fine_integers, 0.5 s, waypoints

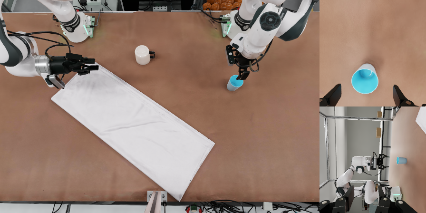R 434 -257 343, -2 100 0, 4 0 -100, 45. L 372 415 170, -1 3 -100, -100 -5 1, 89. Camera 860 29 1047, -32 -1 -95, 0 100 -1
43401,-25708,34301,-15717,-473,-174,4524,37184,41493,16955,-22694,21489,409,8899

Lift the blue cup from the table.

43402,-25708,34302,-15701,-490,-187,4453,38113,44406,13524,-22521,21879,54,8900
